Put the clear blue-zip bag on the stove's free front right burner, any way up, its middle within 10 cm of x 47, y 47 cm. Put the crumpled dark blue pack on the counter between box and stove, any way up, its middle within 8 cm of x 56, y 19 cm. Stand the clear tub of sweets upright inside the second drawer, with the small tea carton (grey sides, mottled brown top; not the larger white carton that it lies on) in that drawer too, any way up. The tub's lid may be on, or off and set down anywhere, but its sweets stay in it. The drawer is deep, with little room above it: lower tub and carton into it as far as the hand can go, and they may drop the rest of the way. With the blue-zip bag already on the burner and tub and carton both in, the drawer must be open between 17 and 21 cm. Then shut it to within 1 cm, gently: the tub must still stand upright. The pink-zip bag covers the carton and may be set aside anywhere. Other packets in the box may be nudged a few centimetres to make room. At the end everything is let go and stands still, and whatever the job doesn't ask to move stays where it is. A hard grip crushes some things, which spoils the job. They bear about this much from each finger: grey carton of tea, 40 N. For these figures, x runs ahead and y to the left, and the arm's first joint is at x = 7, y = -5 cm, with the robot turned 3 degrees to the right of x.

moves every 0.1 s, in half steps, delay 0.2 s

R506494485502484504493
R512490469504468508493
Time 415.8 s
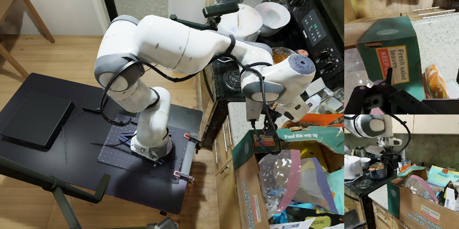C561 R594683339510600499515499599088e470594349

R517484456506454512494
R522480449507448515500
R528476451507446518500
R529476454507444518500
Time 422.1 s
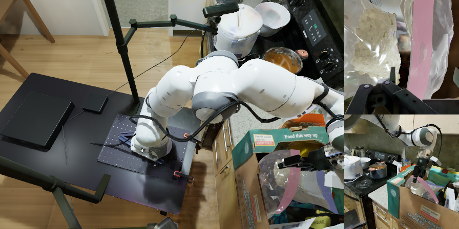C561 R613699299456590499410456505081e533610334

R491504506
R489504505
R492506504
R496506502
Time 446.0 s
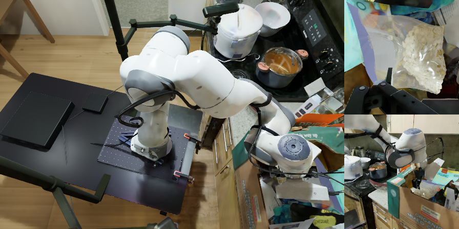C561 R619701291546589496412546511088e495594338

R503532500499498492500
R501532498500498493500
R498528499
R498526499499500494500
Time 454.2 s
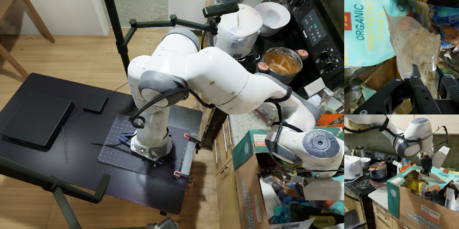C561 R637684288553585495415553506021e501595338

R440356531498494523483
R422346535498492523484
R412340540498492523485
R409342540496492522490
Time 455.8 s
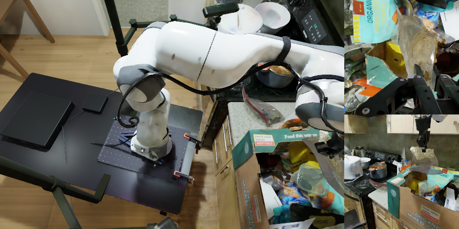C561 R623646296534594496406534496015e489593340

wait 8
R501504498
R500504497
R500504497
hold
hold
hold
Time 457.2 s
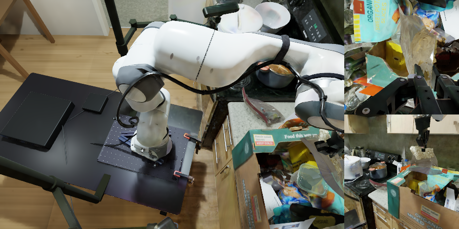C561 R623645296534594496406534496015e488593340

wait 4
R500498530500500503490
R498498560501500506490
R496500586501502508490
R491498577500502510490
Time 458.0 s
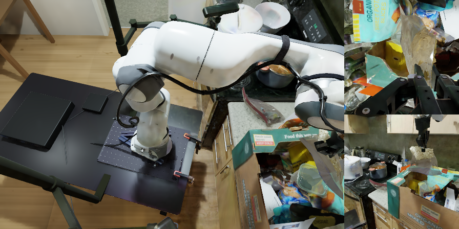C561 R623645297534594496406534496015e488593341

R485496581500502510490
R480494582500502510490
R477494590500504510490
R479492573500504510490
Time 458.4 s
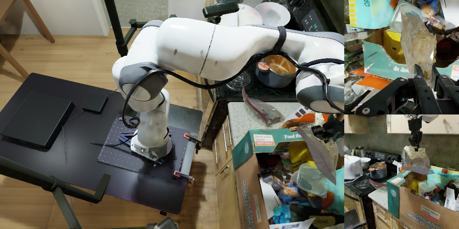C561 R624646310530595497405530496015e488593342

R477494575500504510490
R478494578500504510490
R479494586499504512490
R481494570499502509490
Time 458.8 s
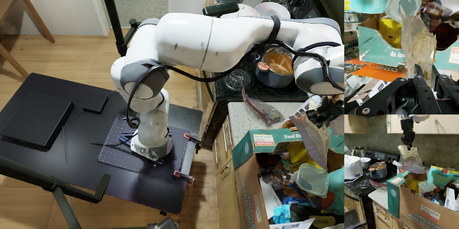C561 R623646321527596498404527497015e488593343

R484492573497502510490
R485490575499504512490
R484492587501504513490
R487492572500504510490
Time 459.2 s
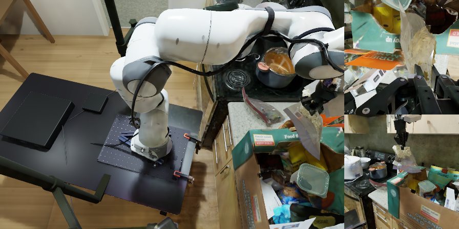C561 R622646333523597498403523497015e487593344

R493492574500504510490
R493494577499504512490
R495494585501504513490
R498494570499502512490
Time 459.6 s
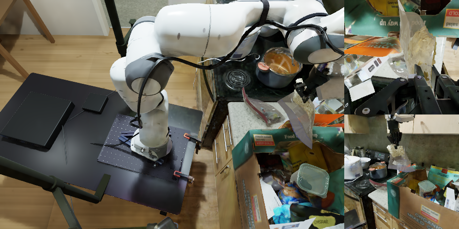C561 R619646347519598499402518498015e488593346

R500492572499502512490
R499492576499504512490
R499492586501504513490
R500492572499504512490
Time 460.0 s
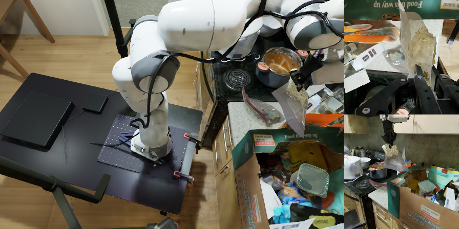C561 R618646357515599499401515498014e490593347

R500494574501502513490
R499496576501502513490
R499496586501504513490
R499496573502504511490
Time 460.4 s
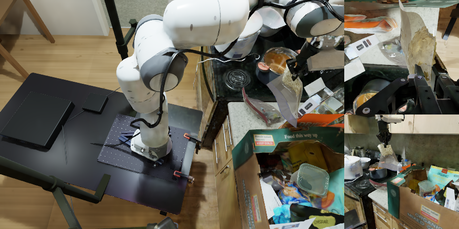C561 R617646370510600499400510499014e494593349

R495502575502502511490
R489510576501502513490
R486516584501502513490
R488512571502502511490
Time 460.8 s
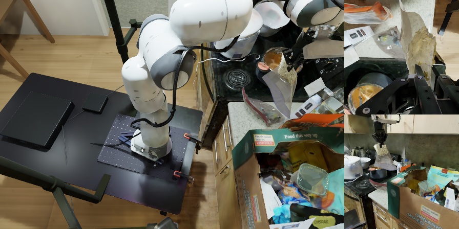C561 R616647381506600499400506500014e498594350

R485522568494498498490
R480528565488494486490
R482528556485492479490
R473544554481490471490
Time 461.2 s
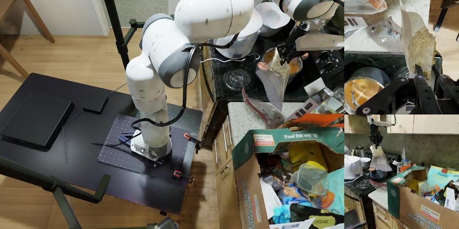C561 R614651393503600498400503499014e500595352

R464552546479488467490
R462552534481488469490
R455558531479488467490
R454562529480488466490
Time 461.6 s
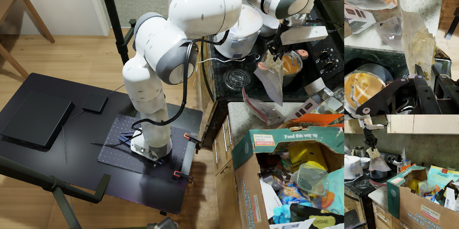C561 R612657404515598490401515492013e496594353

R457562525479488467490
R456564527480488466490
R456566527480488466490
R460560525482488467490
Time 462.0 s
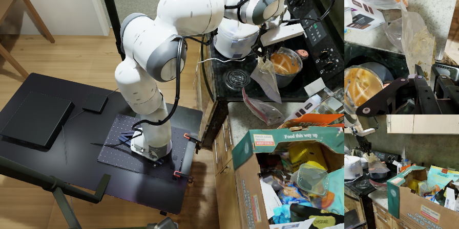C561 R607667411530594483405528483013e488593354

R460560528480488466490
R462560529479488465490
R466556530480488466490
R466560532486486468490
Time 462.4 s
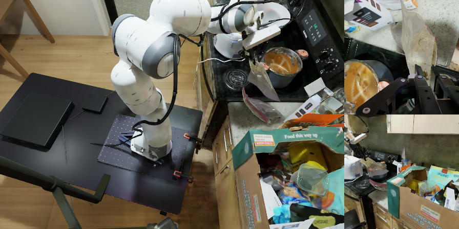C561 R601676417543587477411538475013e484593355

R471562536491486469490
R475562534492486470490
R479568539501484471490
R481572543510482475490
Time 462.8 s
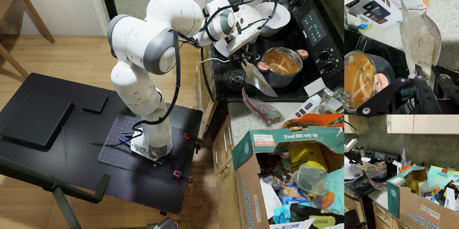C561 R595685424558577474420549465013e482594357

R483574544517480477490
R483576544519480477490
R481576546519478477490
R479578549521478478490
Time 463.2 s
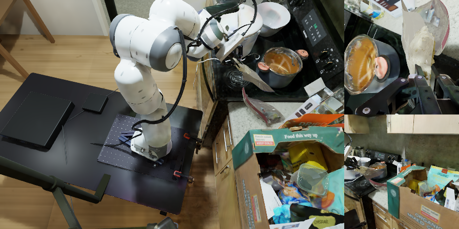C561 R591697432572567484433562459013e485594359

R478580551521478481490
R481580553521478481490
R484578553521480481490
R498580543527486480490
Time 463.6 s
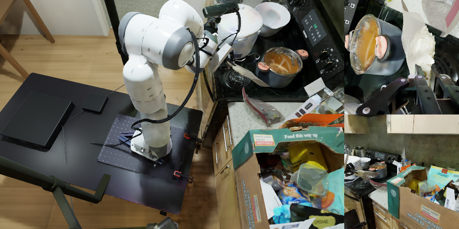C561 R587708440581559500446573458013e492595361

R510582537533492482490
R510566527527494490490
R517566517526498494490
R523556509525502496490
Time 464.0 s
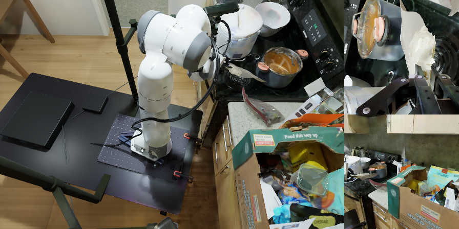C561 R586719446586550514458583464013e505598364

R528546506526504494490e565530516
R524534505520502497490e548524513
R521528505517502497490
R520522507515502496490
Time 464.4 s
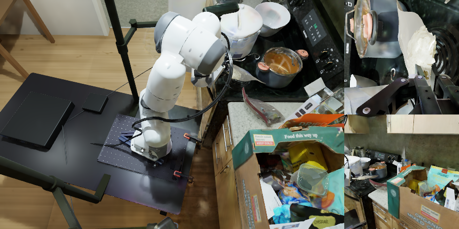C561 R588727447586546520459587474013e515601365

R518520506514502495490
R518520506512502497490
R518520506512500497490
R518518506512500497490
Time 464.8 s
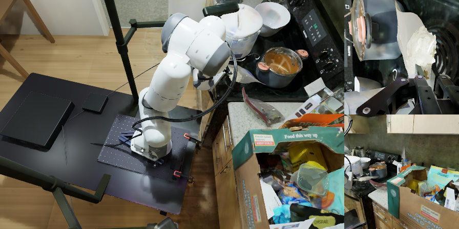C561 R590731447587544522459590482013e520604367

R518518506511500495490
R515514503510502497490
R512514501506502499490
R511514498
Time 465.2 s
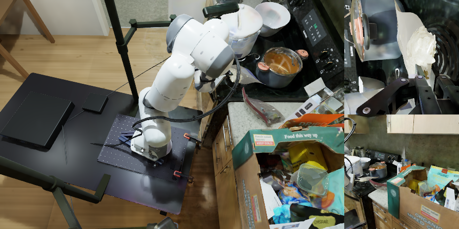C561 R591733447587541525461591486013e523606367

R511512498
R511512498
R511512498
R511512498
R510512497
R511512495
R511512495
R509512494
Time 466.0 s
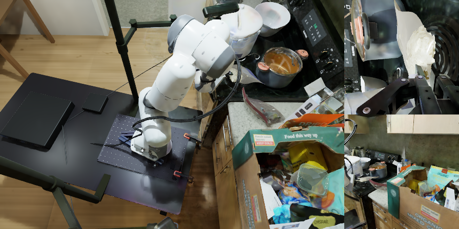C561 R591733448588541526461591488012e524607367

R509512494
R506510495
R506510495
R506512495
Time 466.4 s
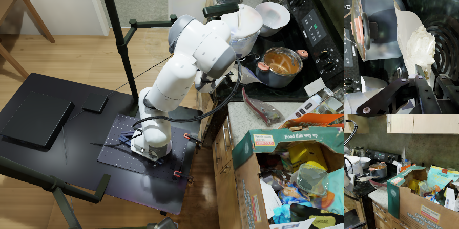C561 R592733448588540526462592488012e525607368

R506518495
R508524496
R508530496
R510536497
R511540495
R511544495
R512542494501502506490
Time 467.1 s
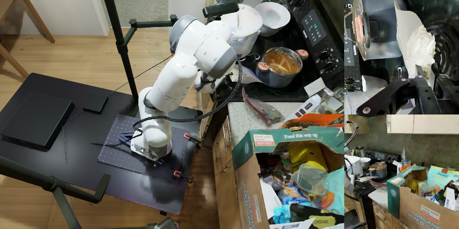C561 R592734448588539526463592488012e526608368

R512542494500502507490
R512542494501504508490
R513540492500504510490
R513540492500504510490
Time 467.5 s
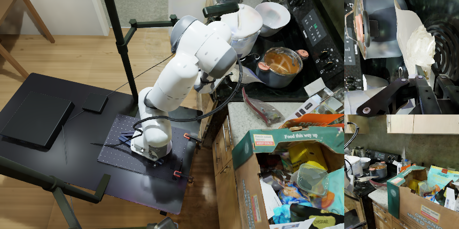C561 R592734449589537527465593488012e527608369

R513540492500504510490
R513540492500504510490
R513540492500504510490
R513540492500504510540
R513540492500504510540
R513540492500504510540
R513536492500504507540
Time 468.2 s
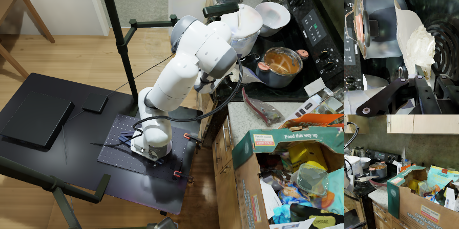C561 R592734449589537527465593488013e527608369

R510530493500502507540
R508522493498502506535
R504514495499500504526
R498504499500500503517
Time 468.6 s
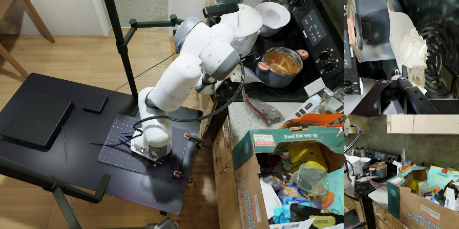C561 R594738448588539525462592489055e530611369

R494498501499498502507
R497492500
R499490502
R499490502
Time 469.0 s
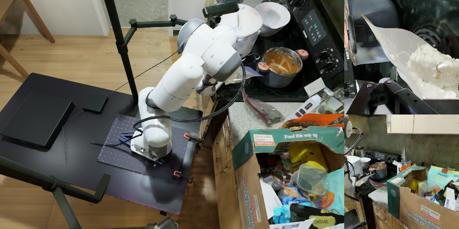C561 R594740448588541525461591489077e531612369

R499490502
R499490502
R499490502
R500492500
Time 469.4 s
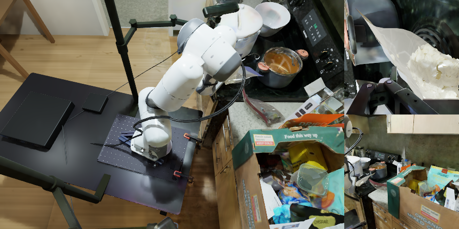C561 R594740448588541525460591489077e531612369

R498494499
hold
R474486488
R447474481
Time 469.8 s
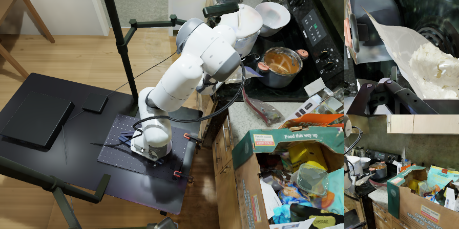C561 R594739448588541525461591489077e530611369

R448474479
R438468462499506502500
R436464448498510506500
R440470429492522514500
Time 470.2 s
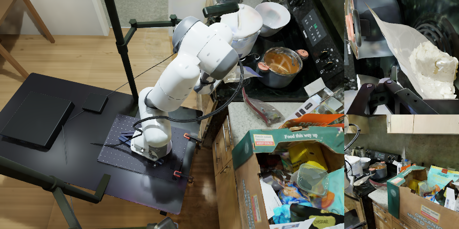C561 R589737448587541527461591487077e527608368

R447472417486530522500
R457480407480536527500
R465486402476538530500
R469490400475538531500
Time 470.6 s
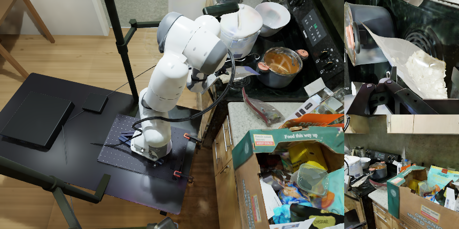C561 R580734440585549517452587486077e516602366

R469496400476538532500
R468502402475538534500
R469508403475538534500
R470514406475538534500
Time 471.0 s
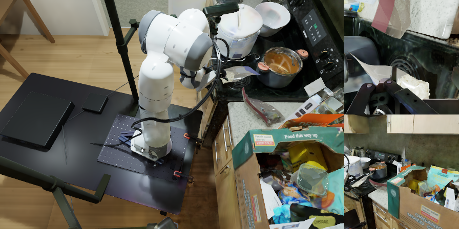C561 R576732427577563494437576486077e504597363

R470522409474536536500
R472534406481530536500
R477544399485526534500
R482546403490520530500
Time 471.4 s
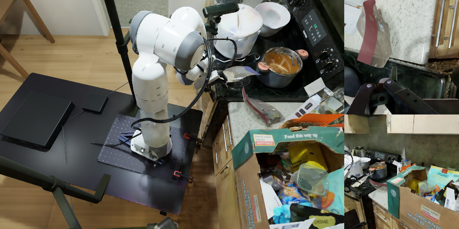C561 R572733415563573474423563491077e499596362

R483558408496516529500
R485564412500514530500
R485572412502512531500
R485562432501510526500
